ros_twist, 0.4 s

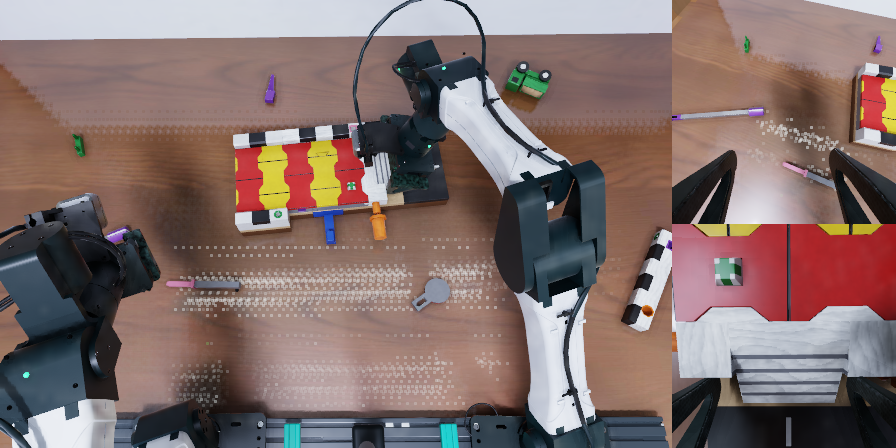R 441 -45 48, -4 35 -94, 99 11 0, 88. L 245 337 213, 69 25 -68, 33 -94 -1, 68. Camera 54 30 794, 35 2 -93, 0 -100 -2

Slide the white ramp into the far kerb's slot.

right_twist: {linear: {x: 0.001, y: -0.001, z: 0.000}, angular: {x: 0.00, y: 0.00, z: 0.00}}
right_gripper: {position: 0.087}
left_twist: {linear: {x: 0.000, y: 0.000, z: 0.000}, angular: {x: 0.00, y: 0.00, z: 0.00}}
left_gripper: {position: 0.067}
